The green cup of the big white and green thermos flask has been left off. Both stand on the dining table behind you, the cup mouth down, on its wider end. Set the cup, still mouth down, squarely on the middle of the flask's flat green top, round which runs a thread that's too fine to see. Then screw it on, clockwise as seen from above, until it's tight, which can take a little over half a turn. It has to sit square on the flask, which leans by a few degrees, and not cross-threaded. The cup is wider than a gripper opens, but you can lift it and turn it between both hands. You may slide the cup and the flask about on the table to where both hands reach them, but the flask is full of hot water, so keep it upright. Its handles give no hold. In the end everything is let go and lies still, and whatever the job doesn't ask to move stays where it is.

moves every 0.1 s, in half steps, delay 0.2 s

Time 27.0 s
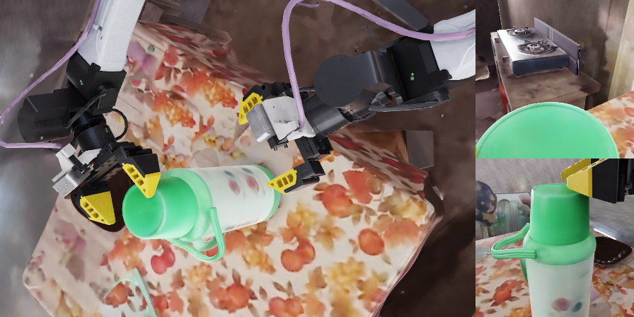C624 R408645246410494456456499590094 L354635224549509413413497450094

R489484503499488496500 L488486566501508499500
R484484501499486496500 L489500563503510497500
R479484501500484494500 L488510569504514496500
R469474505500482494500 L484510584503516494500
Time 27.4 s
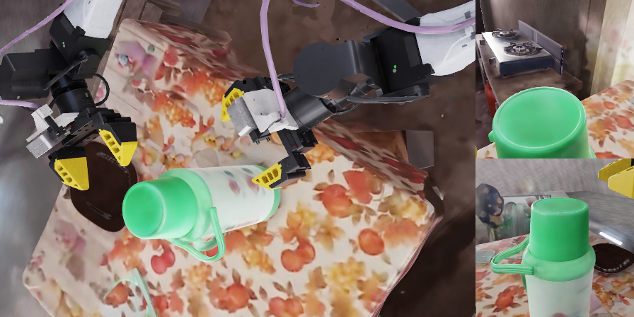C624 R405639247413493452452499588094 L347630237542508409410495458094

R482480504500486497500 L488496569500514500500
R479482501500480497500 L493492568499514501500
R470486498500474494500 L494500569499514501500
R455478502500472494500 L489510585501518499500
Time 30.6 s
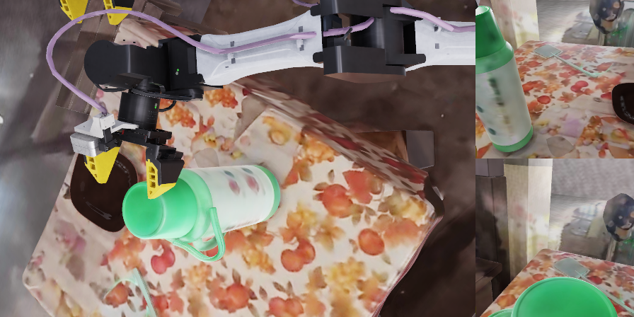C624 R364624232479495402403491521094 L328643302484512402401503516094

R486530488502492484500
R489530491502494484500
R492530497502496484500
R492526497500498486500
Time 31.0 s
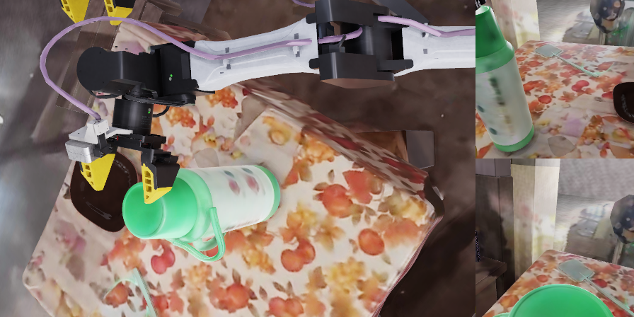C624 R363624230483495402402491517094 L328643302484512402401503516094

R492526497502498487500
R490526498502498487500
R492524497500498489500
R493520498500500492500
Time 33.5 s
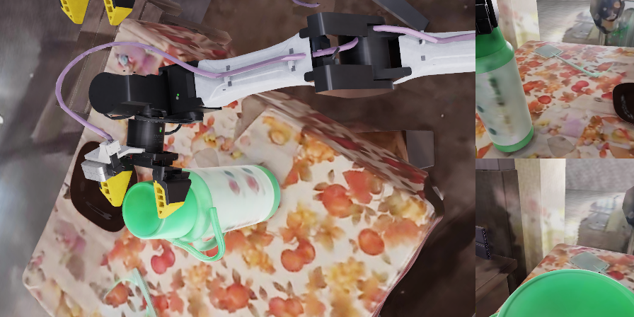C624 R362633223486497401401498514094 L328643302484512402401503516094

R481524485
R481524485
R482526490
R483526494
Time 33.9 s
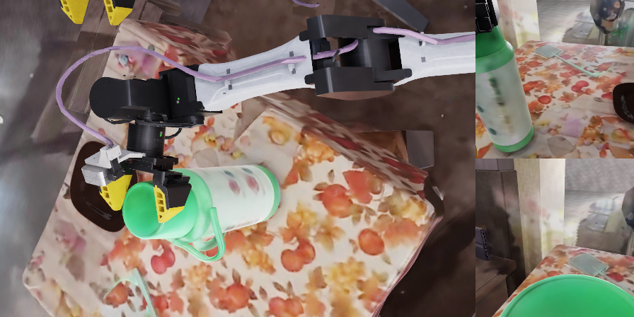C624 R362633221486497401401497514094 L328643302484512402401503516094

R483526497
R483526497
R483526497
R486524497
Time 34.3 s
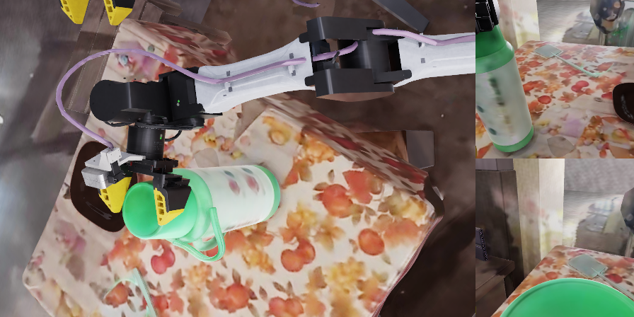C624 R362633221485496401401496515094 L328643302484512402401503516094

R492522497
R494520497502500493500
R497518497502498493500
R497518497502498493500
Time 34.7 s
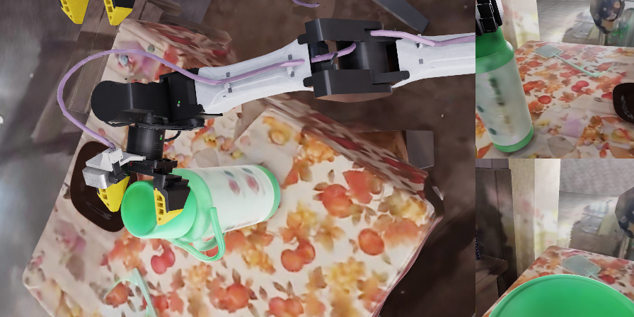C624 R360634221484496401402494517094 L328643302484512402401503516094

R499516499500498492500
R500516497500498492500
R500516497500498492500
R499516499500498492500
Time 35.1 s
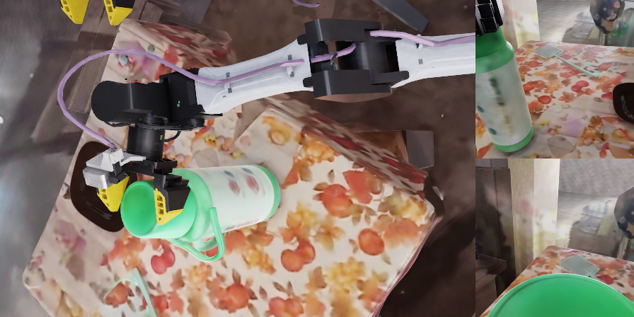C624 R360634221483496401402493517094 L328643302484512402401503516094

R499514499500498492500
R499514499500498492500
R499514499502500493500
R499514499502500493500
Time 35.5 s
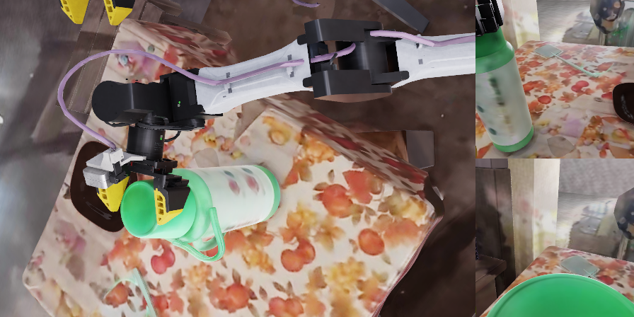C624 R360634221484495401402493517094 L328643302484512402401503516094

R499512499502500493500
R499512499502500493500
R499512499502500493500
R499512499502500493500
R499512499502500493500
R499512499500498492500
R496516498502498490500
R494518497502500487500
R494524497502500487500
R494528497502500487500
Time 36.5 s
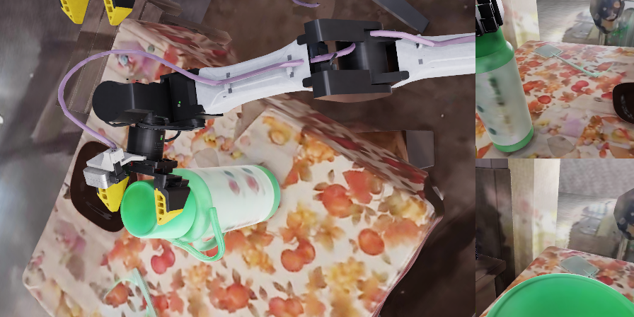C624 R360634221484495401402493517094 L328643302484512402401503516094

R494528497503500486500
R494528497503498486500
R494528497502498484500
R494528497502498484500
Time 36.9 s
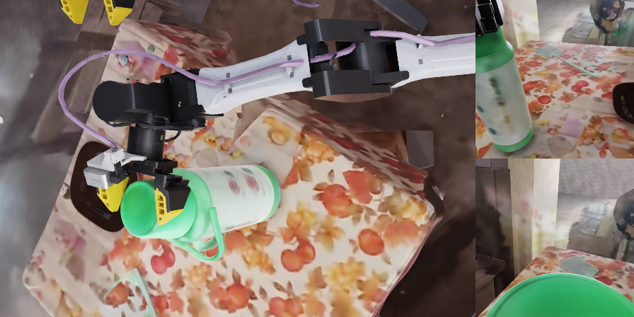C624 R360634221483495401402491517094 L328643302484512402401503516094

R494528497502498484500
R494528497502498484500
R494528497502498484500
R494528497502498484500
R494528497502498484500
R494528497502498484500
R494528497502498484500
R494528497502498484500
R494528497502498484500
R496510498502498487500
R499494499502498490500
R497494497502498490500
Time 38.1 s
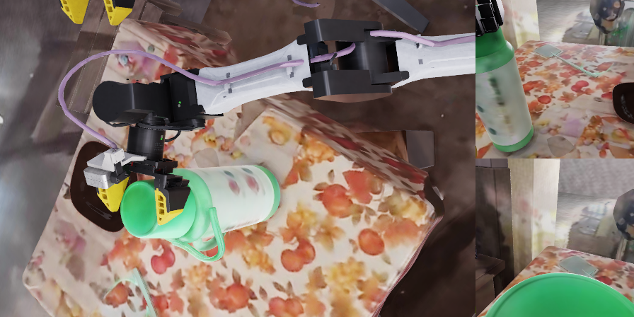C624 R360634221483495401402492517094 L328643302484512402401503516094

R499492499500498494500
R499494499
R501492499
R504464507498504516500
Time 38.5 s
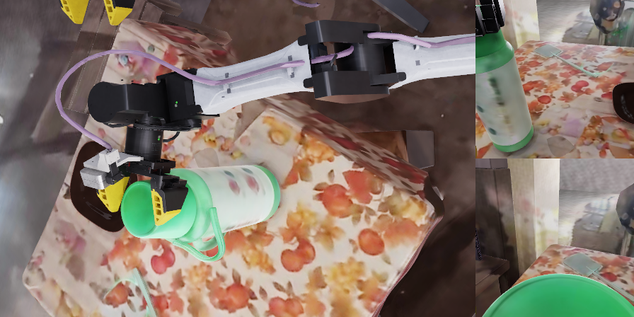C624 R359638219486499401401504514094 L328643302484512402401503516094

R505454509498504518500
R505456509498504518500
R505454509497504520500
R505456509498504521500
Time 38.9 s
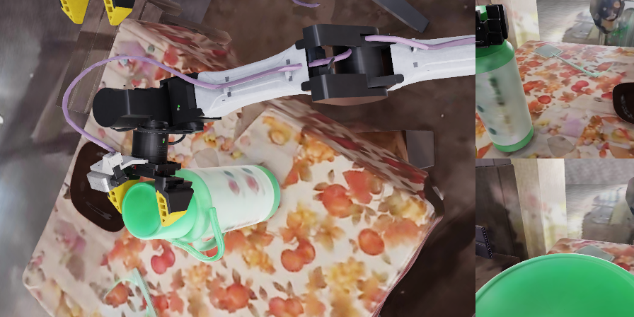C624 R359639219486499401401506514095 L328643302484512402401503516094

R505456509498504521500
R505456509498504521500
R504460507497504520500
R504468507498504516500
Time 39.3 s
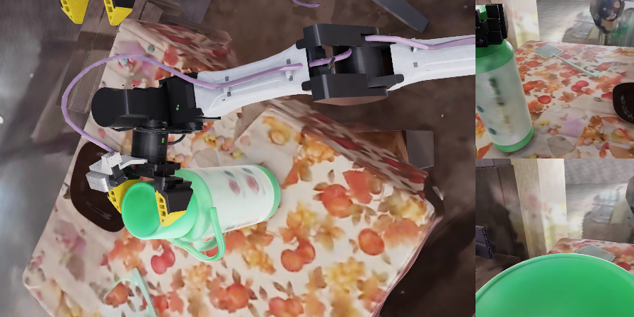C624 R359638219486499401401505514095 L328643302484512402401503516094

R503472506498504513500
R504478504500502508500
R506480503500502506500
R507484502
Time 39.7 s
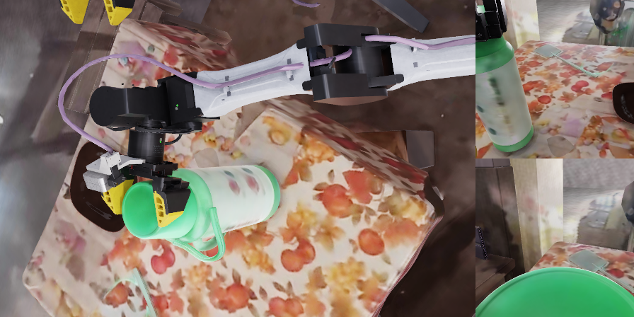C624 R359636219485498401401499515095 L328643302484512402401503516094

R506492500
R506492500
R504494502
R504498502
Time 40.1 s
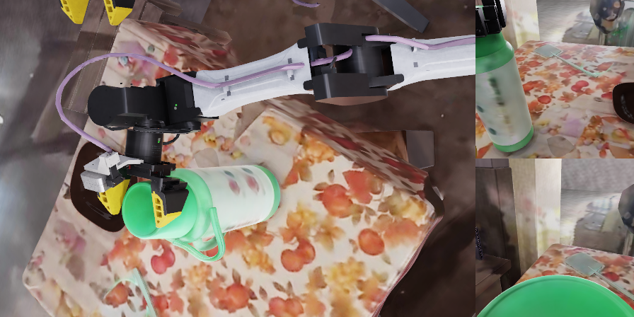C624 R359634219485497401401496516095 L328643302484512402401503516094

hold
R500506500
R499510499
R497512500
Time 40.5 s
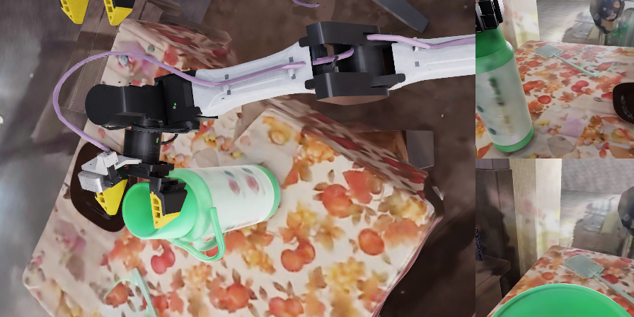C624 R360632220484497401401496516095 L328643302484512402401503516094

R497510500
R497508500
R499506499
R499504499
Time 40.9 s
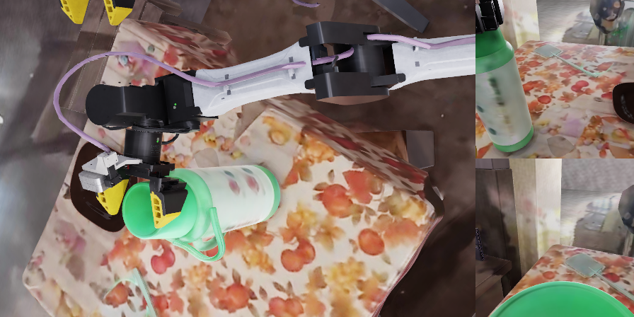C624 R360633219484497401401497516095 L328643302484512402401503516094

R500504500
R499508501
R499514501
R500512503
R501508504
R506498506498500507500
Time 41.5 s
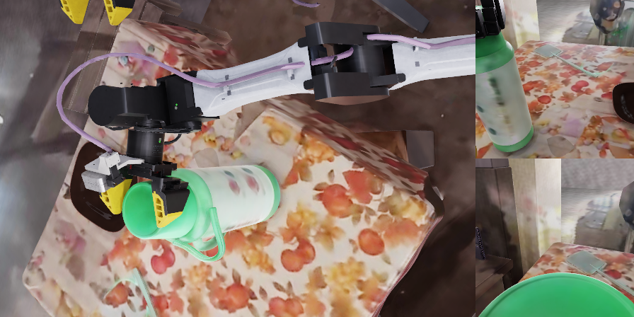C624 R359636219484498401401500516095 L328643302484512402401503516094

R505494509497500508500
R504490507497500508500
R504484507498500507500
R504484507498500507500
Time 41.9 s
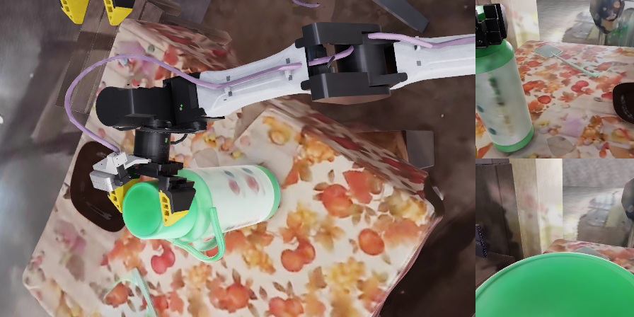C624 R359639219485498401401500515095 L328643302484512402401503516094

R504486507
R504486507
R504486507
R503486506
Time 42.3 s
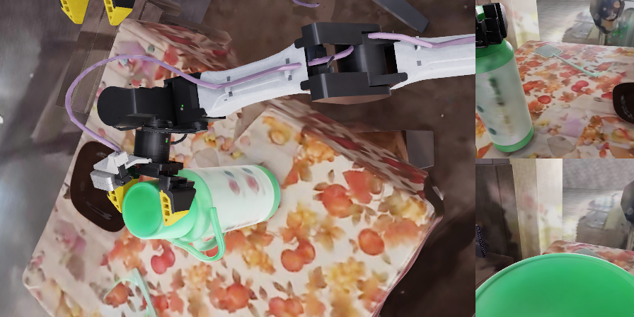C624 R359639219485497401401499515095 L328643302484512402401503516094

R503486506
R503490503
R503492500
R503494500
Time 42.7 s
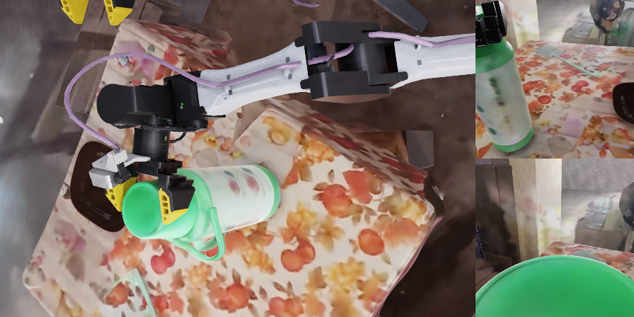C624 R359638220485497401401498515095 L328643302484512402401503516094

R501496499
R501496499
R501496499
R501496499
R501496499
R501496499
R501496499
R501496499
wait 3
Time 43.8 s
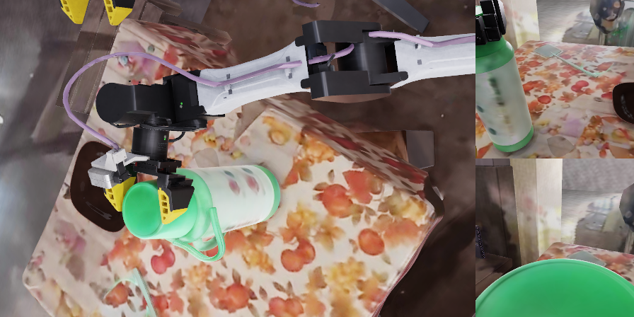C624 R360637220485497401401497515095 L328643302484512402401503516094

hold
R500500500500500500494
R500500500500500500494
R500500500500500500490
R500500500500500500494
R500500500500500500494
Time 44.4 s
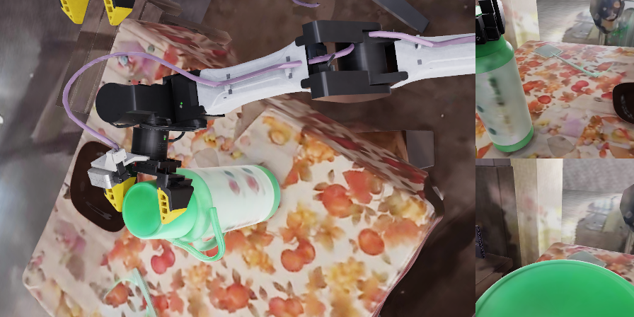C624 R360637220485497401401497515092 L328643302484512402401503516094

R497508500500500497494
R497516500502500496504
R496520498
R496524498502500493500
R496530498502500493500
R493536498502500490500
R493538498502500490500
R493536498502510490500
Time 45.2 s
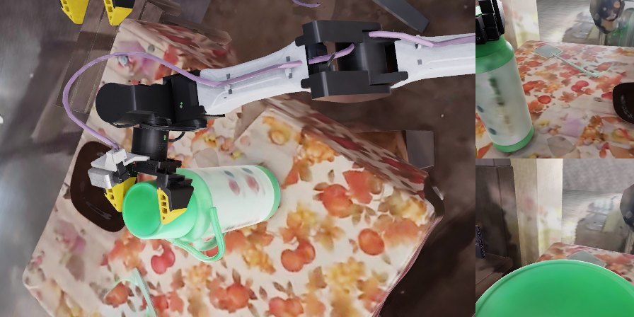C624 R360637220485497401401497515092 L328643302484512402401503516094

R492536500502520490500
R490538498500528489500
R486536500500530492500
R483536500500532492500
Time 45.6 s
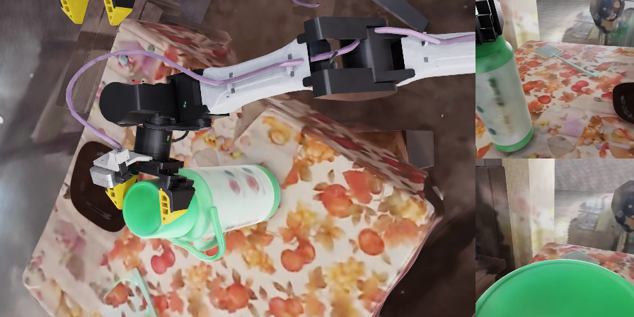C624 R360637221479497402402497521092 L328643302484512402401503516094

R483538500500532492500
R484538501502534490500
R484538501500534492500
R484538501500534492500
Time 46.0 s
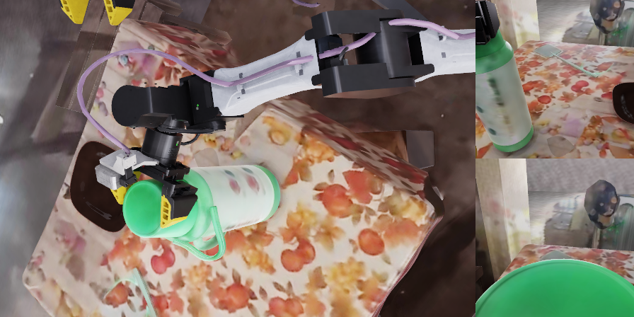C624 R360637221463496407407498537092 L328643302484512402401503516094

R484538501500534492500
R484538501502534490500
R484538501502534490500
R484540501502534490500
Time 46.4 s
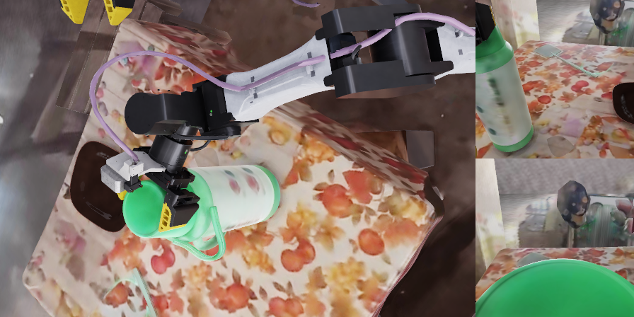C624 R360637221449495414414499552092 L328643302484512402401503516094

R487540501502536490500
R489536503502536493500
R489534503502536493500
R489534503502526493500
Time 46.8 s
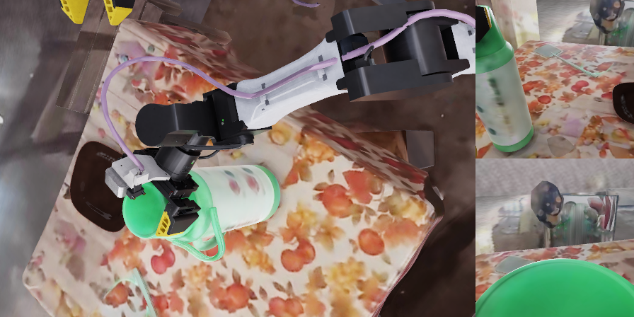C624 R359637221433495426426500567092 L328643302484512402401503516094

R492534500503516494500
R493534498503508494500
R493534498503506494500
R494534497503504494500
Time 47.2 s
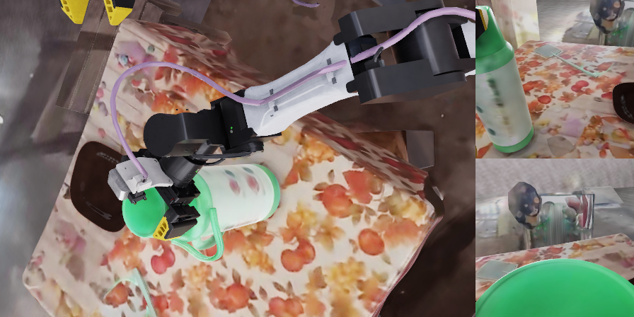C624 R359637221427495432431501573092 L328643302484512402401503516094

R493534498503504494500
R493534498503504494500
R493534498503502494500
R493534498504502493500
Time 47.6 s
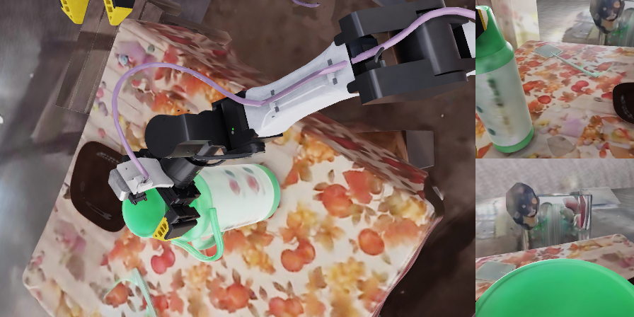C624 R359637221426495433432501574092 L328643302484512402401503516094

R493534498504500493500
R493532498504500493500
R493532498504500493500
R493532498506500492500
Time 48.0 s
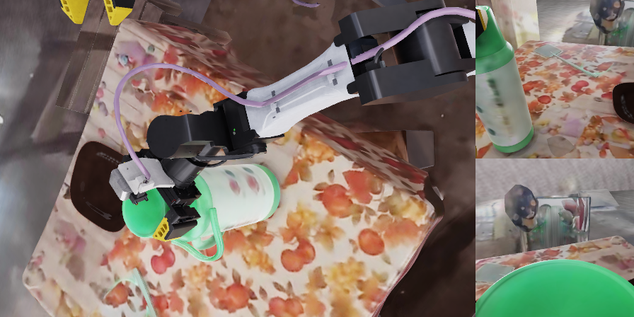C624 R359637221426494433433501574092 L328643302484512402401503516094

R493532498504500493500
R493532498504500493500
R494530497504500493500
R494530497504500493500
R494528497504500493500
R494526497504500493500
R496526498504500493500
R496526498504500493500
R496526498504500493500
R496526498504500493500
R496526498504500493500
R496526498504500493500
R496526498504500493500
R496526498504500493500
R496526498504500493500
R493528498504510493500
R493530498503520492500
R493530501503528492500
R493530501503534492500
R490530501503536492500
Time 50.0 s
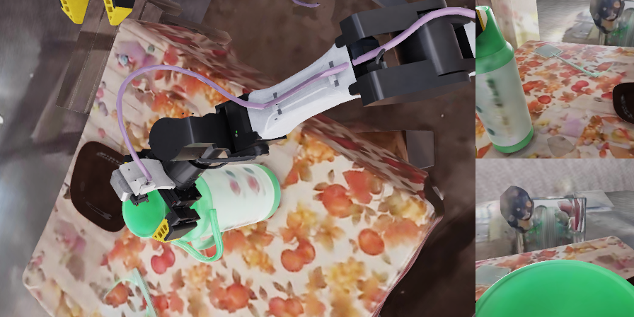C624 R359637221422493438437501578092 L328643302484512402401503516094

R489530503503538492500
R489530505504538490500
R488532508503538489500
R488532511503538489500
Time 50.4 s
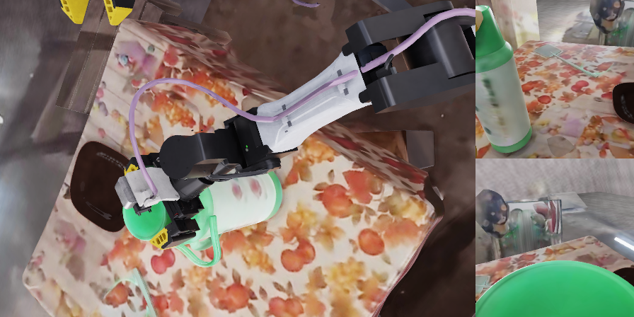C624 R359637220414492449449501586092 L328643302484512402401503516094

R487532515503540489500
R485532519503540489500
R485532522503542489500
R484532526503542489500
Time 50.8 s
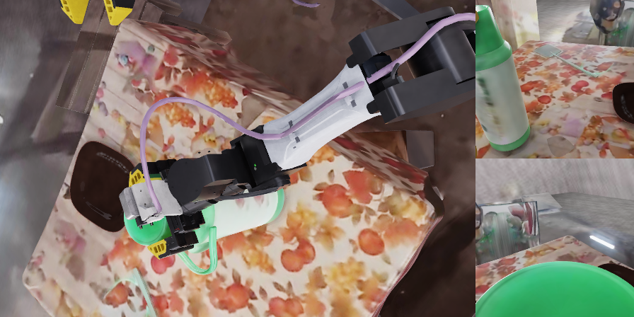C624 R359637219408492462462502593092 L328643302484512402401503516094

R481532529503544489500
R479530528502544490500
R478526532502546490500
R478526535503536492500
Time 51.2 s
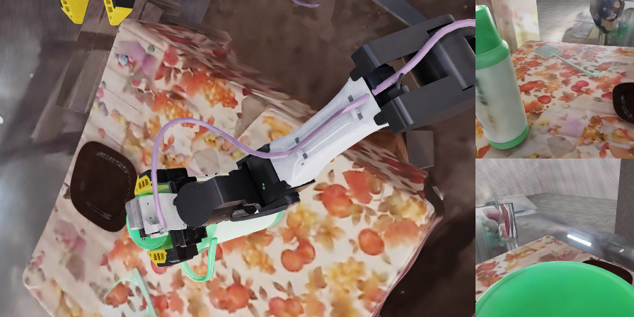C624 R361637217403493476476503597092 L328643302484512402401503516094

R479526536503528492500
R478526538503522492500
R476526539503520492500
R476526539503518492500
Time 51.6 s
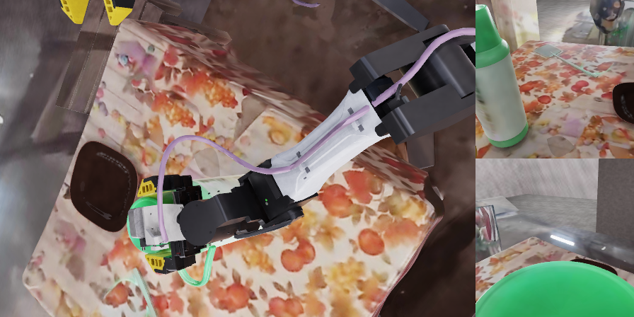C624 R361637216401493486486504599092 L328643302484512402401503516094

R476526539503518492500
R475526538503518492500
R475526538503518492500
R475526538503516492500
R476526539503516492500
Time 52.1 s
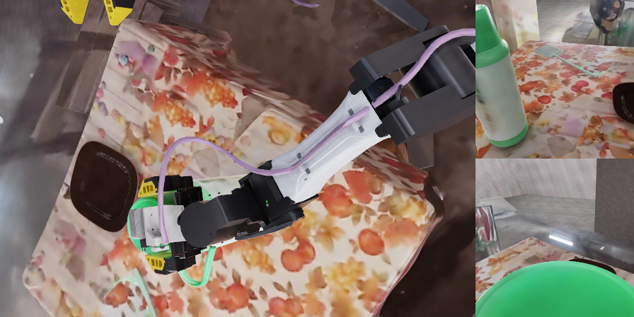C624 R361637216401493487486504599092 L328643302484512402401503516094

R476526539503516492500
R476526539503516492500
R476526539503516492500
R500500500500500500500
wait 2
R497502506
R497500506
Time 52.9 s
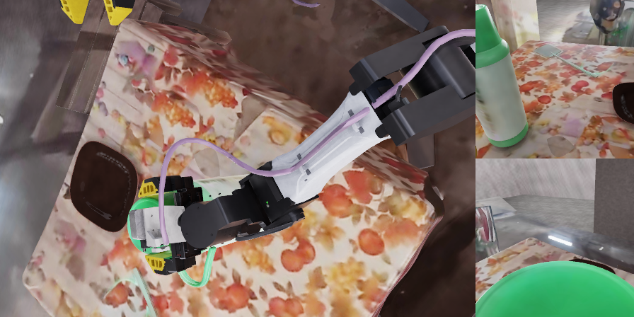C624 R361637216401493487487503599092 L328643302484512402401503516094

R501498507500500497514
R507496510
R511494512
R511478509493498501500
R510476507490498501500
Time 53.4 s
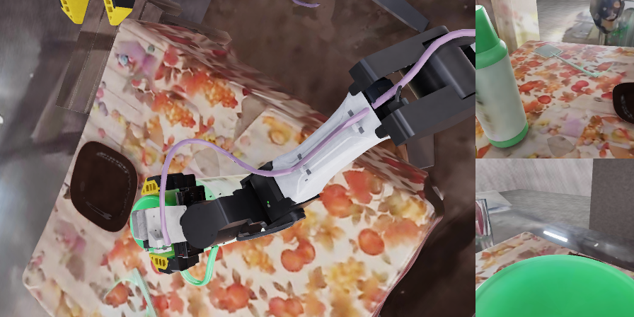C624 R361639217401495488488500599095 L328643302484512402401503516094

R508476506490498501500
R508476506490498501500
R508476506490498501500
R508476506490498501500
R508476506490498501500
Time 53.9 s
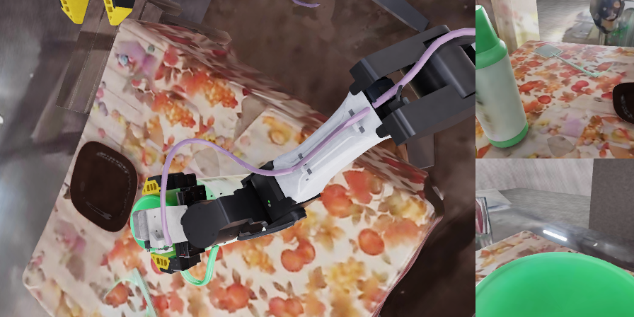C624 R361640217401495488488499599095 L328643302484512402401503516094

R507476504490498504500
R504476504490498504500
R504476504491498505500
R504478504491498505500
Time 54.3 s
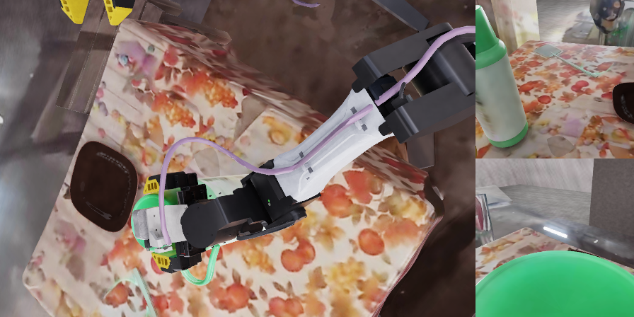C624 R362640217401497488488500599095 L328643302484512402401503516094

R503478503493498507500
R503478503494500506500
R501478501496500507500
R503478503496500507500
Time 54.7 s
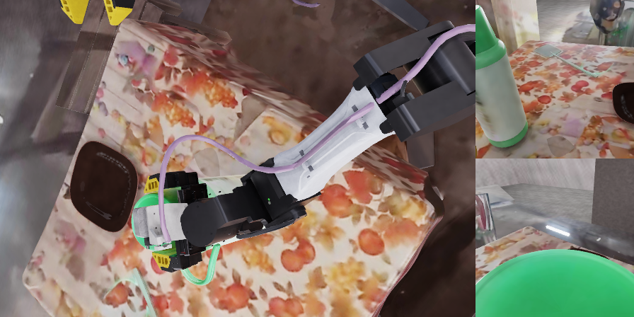C624 R362640217401498487487501599095 L328643302484512402401503516094

R501480501496500507500
R501480501496500507500
R501480501496500507500
R501480501497500506500
R501480501497500506500
R501480501497500506500
R501480501497500506500
R501480501497500506500
R501478501497500506500
R503474503497500506500
R503472503497500506500
R503470503497500506500
R504470502497500506500
R503470503497502506500
R503470503497502506500
R503470503497502506500
R503470503497502506500
R503470503497502506500
R503470503497502506500
R503470503496502507500
R503472503497502508500
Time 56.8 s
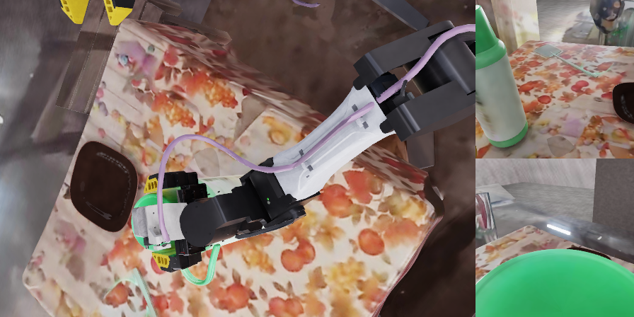C624 R362640217401499487487501599095 L328643302484512402401503516094

R503472503497502508500
R503472503497500508500
R503472503497502508500
R503474503497500508500
